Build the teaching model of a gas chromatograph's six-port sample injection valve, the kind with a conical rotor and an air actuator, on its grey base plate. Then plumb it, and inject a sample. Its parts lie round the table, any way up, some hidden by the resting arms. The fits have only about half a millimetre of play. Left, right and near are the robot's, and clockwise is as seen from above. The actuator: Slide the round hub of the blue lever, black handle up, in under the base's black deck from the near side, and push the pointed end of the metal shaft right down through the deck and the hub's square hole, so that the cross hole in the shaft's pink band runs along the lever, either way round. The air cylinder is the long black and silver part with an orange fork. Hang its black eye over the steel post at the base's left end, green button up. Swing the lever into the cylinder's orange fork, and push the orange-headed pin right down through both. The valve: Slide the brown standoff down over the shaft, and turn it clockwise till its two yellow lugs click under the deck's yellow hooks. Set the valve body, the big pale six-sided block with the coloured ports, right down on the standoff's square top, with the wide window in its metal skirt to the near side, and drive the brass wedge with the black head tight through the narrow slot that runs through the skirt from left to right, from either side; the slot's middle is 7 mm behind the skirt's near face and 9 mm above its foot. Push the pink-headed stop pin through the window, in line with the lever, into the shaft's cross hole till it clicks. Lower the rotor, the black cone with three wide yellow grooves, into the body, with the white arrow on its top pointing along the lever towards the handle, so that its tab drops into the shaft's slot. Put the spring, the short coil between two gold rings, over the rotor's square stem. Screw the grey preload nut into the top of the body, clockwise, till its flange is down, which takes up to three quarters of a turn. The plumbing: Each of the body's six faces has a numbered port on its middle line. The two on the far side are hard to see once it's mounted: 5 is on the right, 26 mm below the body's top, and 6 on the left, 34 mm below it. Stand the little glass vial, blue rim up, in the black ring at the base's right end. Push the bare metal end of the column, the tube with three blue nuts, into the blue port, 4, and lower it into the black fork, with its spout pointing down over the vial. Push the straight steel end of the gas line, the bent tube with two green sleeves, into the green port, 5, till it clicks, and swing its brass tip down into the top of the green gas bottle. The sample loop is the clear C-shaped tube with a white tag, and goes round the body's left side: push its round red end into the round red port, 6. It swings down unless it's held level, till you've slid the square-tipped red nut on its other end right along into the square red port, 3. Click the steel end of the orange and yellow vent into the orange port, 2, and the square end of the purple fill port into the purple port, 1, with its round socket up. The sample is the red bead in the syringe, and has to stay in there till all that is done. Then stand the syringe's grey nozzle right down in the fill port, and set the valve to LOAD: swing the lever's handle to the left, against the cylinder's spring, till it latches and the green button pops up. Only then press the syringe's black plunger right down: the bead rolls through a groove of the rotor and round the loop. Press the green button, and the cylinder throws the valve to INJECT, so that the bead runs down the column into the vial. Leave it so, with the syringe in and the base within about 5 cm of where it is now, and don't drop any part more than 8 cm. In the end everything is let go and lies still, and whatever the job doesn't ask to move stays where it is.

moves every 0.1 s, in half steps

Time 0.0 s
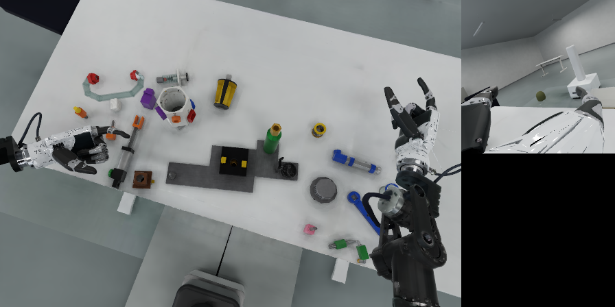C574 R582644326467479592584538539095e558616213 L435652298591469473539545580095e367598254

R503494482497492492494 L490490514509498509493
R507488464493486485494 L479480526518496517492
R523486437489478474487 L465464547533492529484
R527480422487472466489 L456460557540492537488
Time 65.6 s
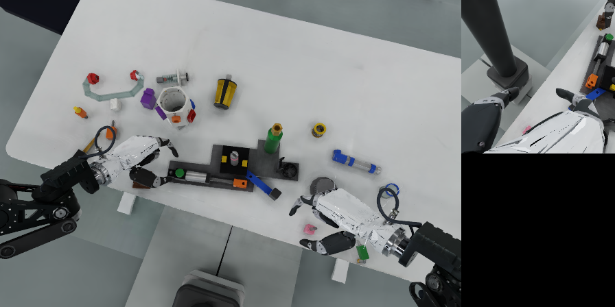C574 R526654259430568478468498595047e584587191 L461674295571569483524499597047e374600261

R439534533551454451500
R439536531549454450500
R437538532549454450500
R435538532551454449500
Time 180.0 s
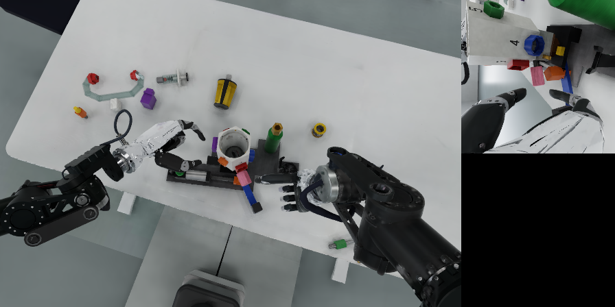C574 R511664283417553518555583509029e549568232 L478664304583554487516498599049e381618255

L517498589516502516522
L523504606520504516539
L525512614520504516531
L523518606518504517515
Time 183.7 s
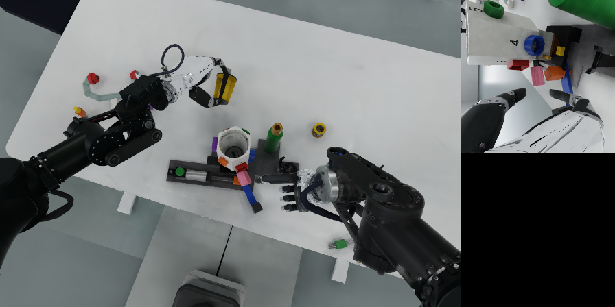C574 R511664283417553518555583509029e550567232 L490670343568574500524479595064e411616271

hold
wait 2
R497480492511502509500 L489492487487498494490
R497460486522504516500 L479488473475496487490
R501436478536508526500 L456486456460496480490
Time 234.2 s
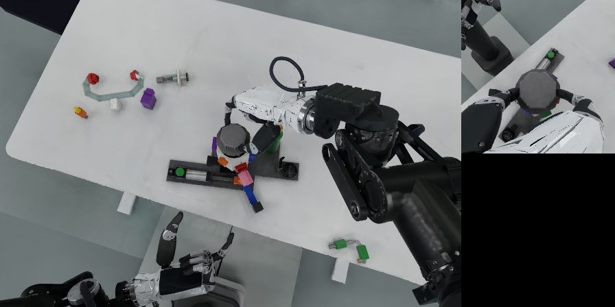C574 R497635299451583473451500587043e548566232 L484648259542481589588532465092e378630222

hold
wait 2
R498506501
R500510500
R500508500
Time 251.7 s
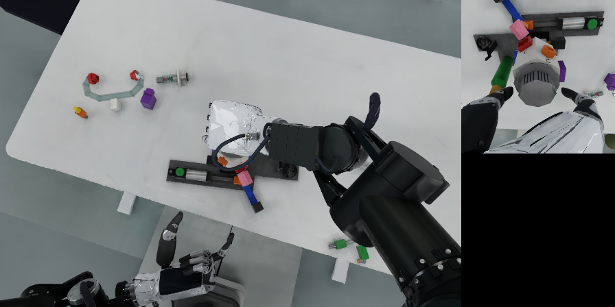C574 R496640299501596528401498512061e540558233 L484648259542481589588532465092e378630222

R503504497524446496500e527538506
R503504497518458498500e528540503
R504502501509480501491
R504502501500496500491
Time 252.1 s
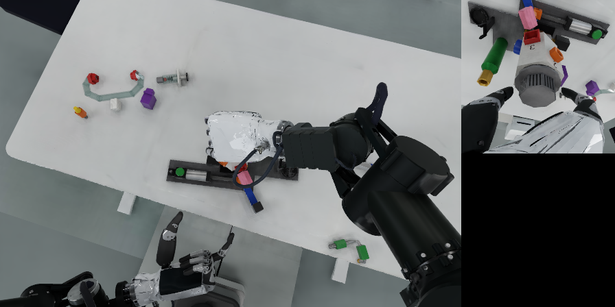C574 R497640298495593538401500487060e543563233 L484648259542481589588532465092e378630222

hold
hold
hold
hold
R498502501500500500489
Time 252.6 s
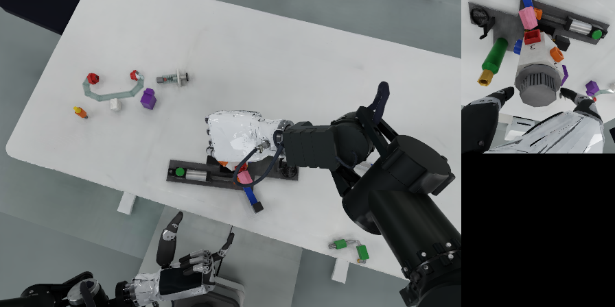C574 R497640298495593537401500487055e543563233 L484648259542481589588532465092e378630222

R498504501500500500489
R500502500500500500460
R501500502500500500460e512508498
R501500502500500500461e512508498
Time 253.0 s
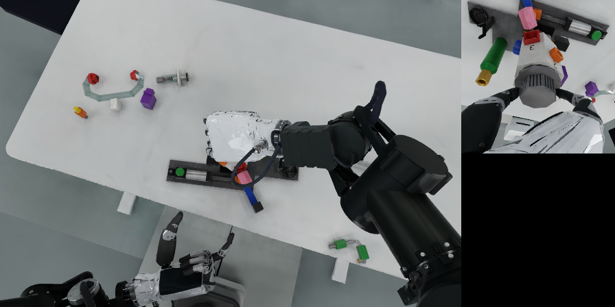C574 R496641298495593537401500486044e544564233 L484648259542481589588532465092e378630222

R503500501501502502461
R502500499502500499461
hold
hold
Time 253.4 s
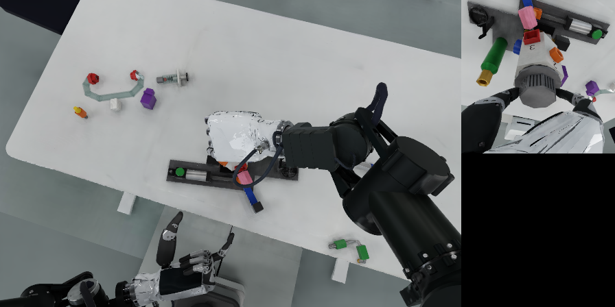C574 R496641298495592538401500487044e544564233 L484648259542481589588532465092e378630222

hold
hold
hold
hold
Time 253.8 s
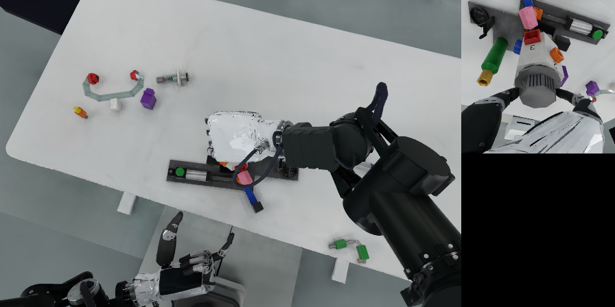C574 R497641298495592538401500487044e544564233 L484648259542481589588532465092e378630222

R498500501496510501490
R498504501492522501490
R499502498489530499490
R501502496487534498490e510486492
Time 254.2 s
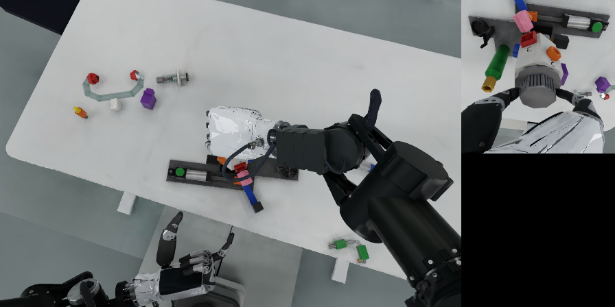C574 R496641299501594533400499505044e545562232 L484648259542481589588532465092e378630222

R501502496485536499490e508490493
R499502498486536503490
R499502498488534502490
R499502498488534502490
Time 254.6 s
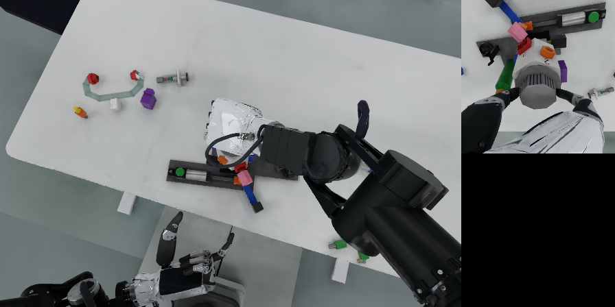C574 R496641299507597522405499532044e546560231 L484648259542481589588532465092e378630222

R499500498486536503490
R499500498487536504490
R499502498489534506490
R497502499489534506490
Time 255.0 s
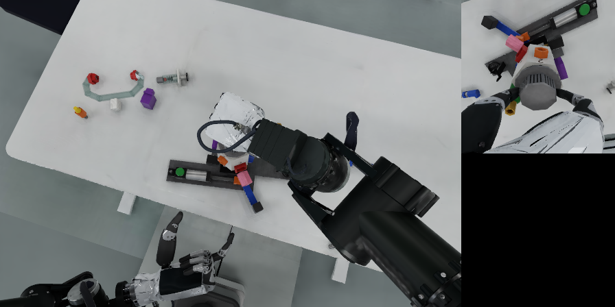C574 R496641299508599512416500554044e545558231 L484648259542481589588532465092e378630222

R499500498490536508490
R499500498492536507490
R499502498492536507490
R500502500491536509490
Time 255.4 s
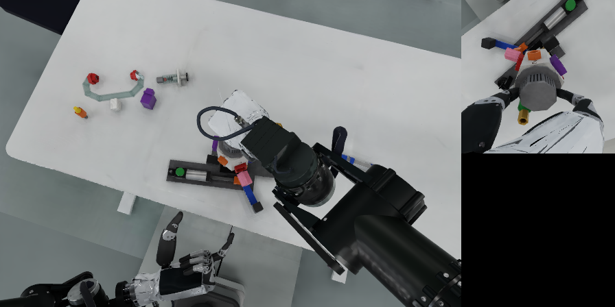C574 R497641299503600503436500577044e545558231 L484648259542481589588532465092e378630222

R500502500491536509490
R499504498493536511490
R499508496495536510490e511518503
R501510496493536511490e511520503
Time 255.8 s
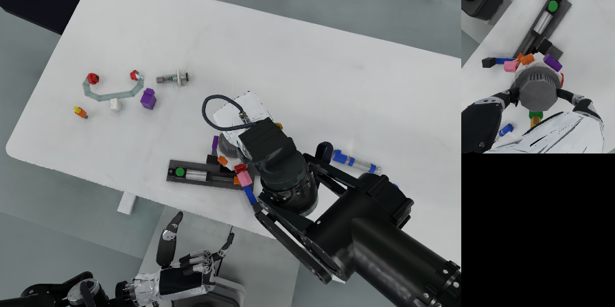C574 R496642299495600499459499591044e546560231 L484648259542481589588532465092e378630222

R503510495494536513490
R503508495496536512490
R503508495496536512490
R503508495496538512490
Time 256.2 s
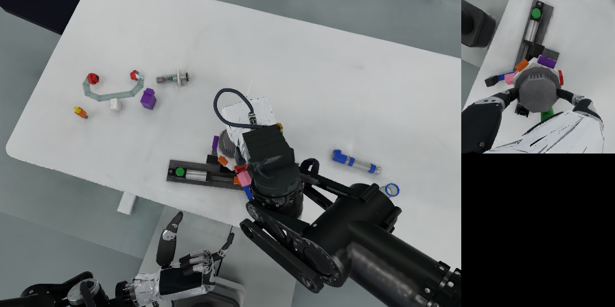C574 R497642299485599499485499599044e547562232 L484648259542481589588532465093e378630222

R503508495496538512490e482492504
R503508495497536511490e476484504
R503506495498530507490
R503506495498526507490
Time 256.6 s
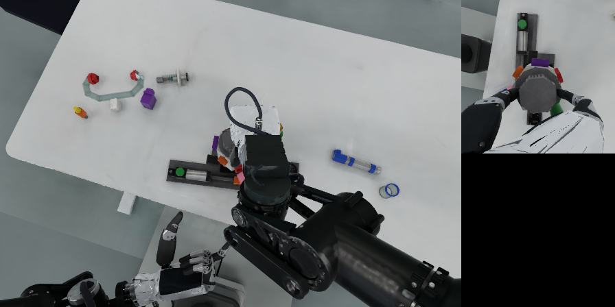C574 R497642299477597503508499600044e544561232 L484648259542481589588532465093e378630222

R500500500500500500490
R500500500500500500490
hold
hold
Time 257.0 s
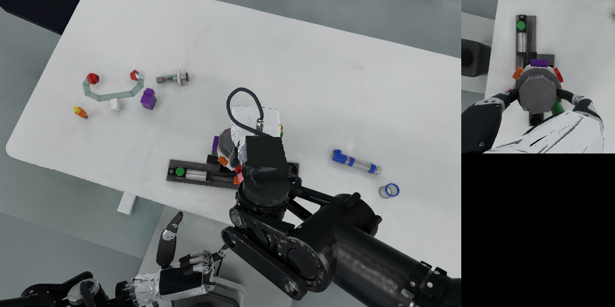C574 R497642299475597503512499599044e544562233 L484648259542481589588532465093e378630222

hold
hold
R500500500500500500514
R500500500500500500512
R500500500500500500511
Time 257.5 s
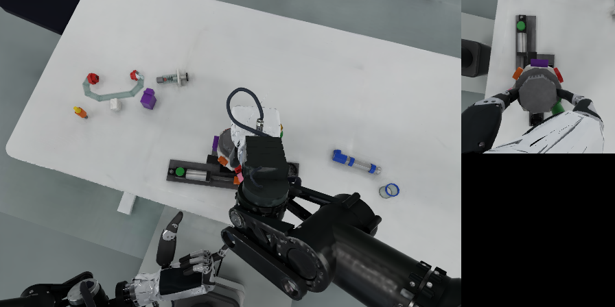C574 R497642299475597504512499599044e544562233 L484648259542481589588532465093e378630222

hold
hold
hold
R500498500500500500526
R500498500500500500526
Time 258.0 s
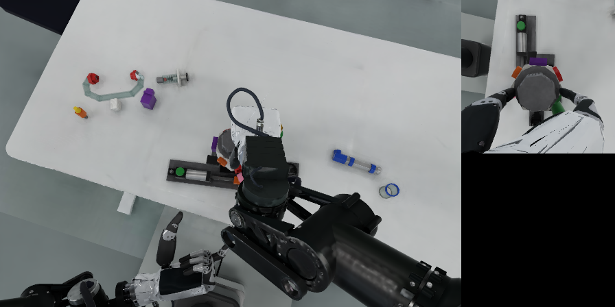C574 R497642299475597503512500599061e544561233 L484648259542481589588532465093e378630222

R500498500500500500514
R500498500500500500505e489484499
R496478501e482468496
R489458504
